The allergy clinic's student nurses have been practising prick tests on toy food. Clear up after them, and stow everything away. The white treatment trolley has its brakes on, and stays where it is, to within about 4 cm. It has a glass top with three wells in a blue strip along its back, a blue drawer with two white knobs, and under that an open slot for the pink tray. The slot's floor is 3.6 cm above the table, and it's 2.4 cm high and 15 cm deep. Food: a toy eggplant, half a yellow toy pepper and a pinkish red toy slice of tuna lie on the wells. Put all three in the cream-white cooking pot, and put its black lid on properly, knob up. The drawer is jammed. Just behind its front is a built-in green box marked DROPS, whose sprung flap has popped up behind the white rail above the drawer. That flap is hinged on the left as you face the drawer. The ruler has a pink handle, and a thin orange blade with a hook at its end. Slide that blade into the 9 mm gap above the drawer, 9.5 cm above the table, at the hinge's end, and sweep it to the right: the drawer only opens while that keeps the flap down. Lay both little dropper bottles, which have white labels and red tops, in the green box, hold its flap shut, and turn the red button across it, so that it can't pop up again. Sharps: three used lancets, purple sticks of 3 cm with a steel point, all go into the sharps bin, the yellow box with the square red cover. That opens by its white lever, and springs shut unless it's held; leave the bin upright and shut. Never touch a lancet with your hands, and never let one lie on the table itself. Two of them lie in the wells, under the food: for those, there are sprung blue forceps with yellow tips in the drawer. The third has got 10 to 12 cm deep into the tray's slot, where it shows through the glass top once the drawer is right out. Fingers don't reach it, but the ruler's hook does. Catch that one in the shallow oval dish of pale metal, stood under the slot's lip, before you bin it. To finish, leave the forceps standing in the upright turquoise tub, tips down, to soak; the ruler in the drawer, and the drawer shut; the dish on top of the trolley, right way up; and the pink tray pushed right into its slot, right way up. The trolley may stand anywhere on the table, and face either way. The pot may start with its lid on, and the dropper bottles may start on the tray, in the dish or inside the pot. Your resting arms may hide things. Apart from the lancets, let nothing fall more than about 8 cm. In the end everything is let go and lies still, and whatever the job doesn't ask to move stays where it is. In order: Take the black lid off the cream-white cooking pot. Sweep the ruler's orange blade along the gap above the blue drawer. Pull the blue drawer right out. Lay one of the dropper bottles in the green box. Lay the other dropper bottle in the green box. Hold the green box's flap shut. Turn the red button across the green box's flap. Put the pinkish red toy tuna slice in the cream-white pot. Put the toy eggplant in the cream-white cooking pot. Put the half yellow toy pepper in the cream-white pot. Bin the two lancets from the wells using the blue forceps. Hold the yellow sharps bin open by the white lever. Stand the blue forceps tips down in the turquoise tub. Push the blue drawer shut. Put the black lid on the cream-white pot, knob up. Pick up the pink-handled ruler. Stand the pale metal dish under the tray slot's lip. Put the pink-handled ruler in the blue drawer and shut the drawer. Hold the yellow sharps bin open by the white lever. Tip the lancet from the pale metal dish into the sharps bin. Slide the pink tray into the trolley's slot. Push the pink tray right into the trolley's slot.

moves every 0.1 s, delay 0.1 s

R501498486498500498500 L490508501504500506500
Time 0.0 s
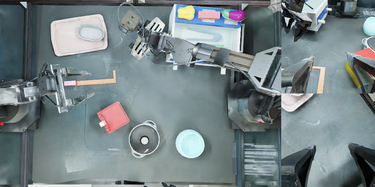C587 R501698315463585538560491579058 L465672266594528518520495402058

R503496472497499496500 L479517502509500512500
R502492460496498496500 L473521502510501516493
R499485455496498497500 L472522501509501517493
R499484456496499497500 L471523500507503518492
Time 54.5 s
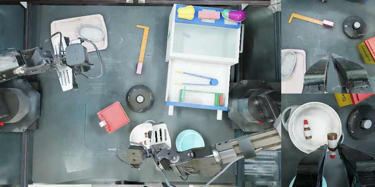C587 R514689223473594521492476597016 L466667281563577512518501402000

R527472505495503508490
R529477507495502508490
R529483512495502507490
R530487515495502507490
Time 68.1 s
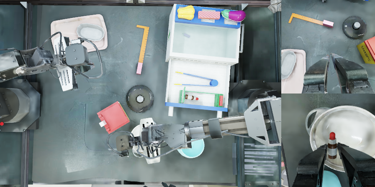C587 R512700213495596472487528595017 L466667281563577512518501402000

R514456508503504505490
R521461507504504504490
R523462506504503504490
R525463505503502504490
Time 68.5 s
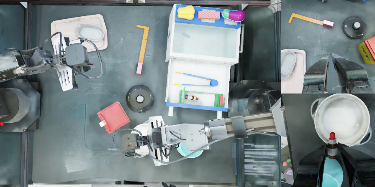C587 R518687215490597476491523597017 L466667281563577512518501402000

R527467508503503504490
R529470510504503503490
R531475513504503503490
R532479515504503503490
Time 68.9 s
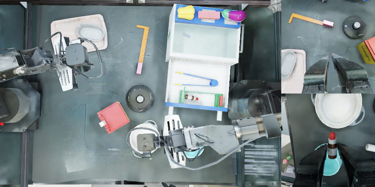C587 R528677219485597481494518598017 L466667281563577512518501402000

R533484518504504503490
R533488520503504503490
R533493521503503502490
R533496523504504502490
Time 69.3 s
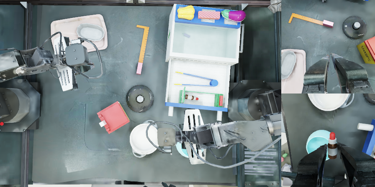C587 R540673224481597485496514599017 L466667281563577512518501402000

R532500526504505502490
R531502527504505503490
R530505528504505502490
R529506528504505502490
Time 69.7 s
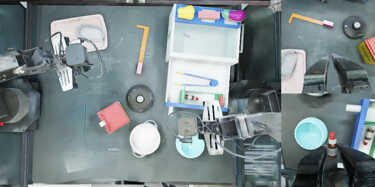C587 R550673232478597490500510599017 L466667281563577512518501402000

R528509530504505502490
R526512531504504501490
R523516532505504501490
R521519532505504501490
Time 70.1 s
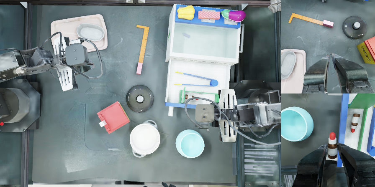C587 R560675242474597495505506600017 L466667281563577512518501402000

R518522531504504502490
R515523528504504501490
R510517520502504500490
R506518511
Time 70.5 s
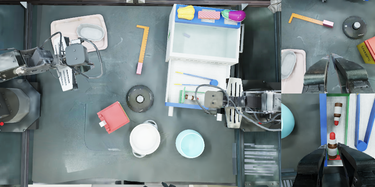C587 R567682252471596502509501600017 L466667281563577512518501402000

R503521505
R502521503500501498490
R501517502
R501515502
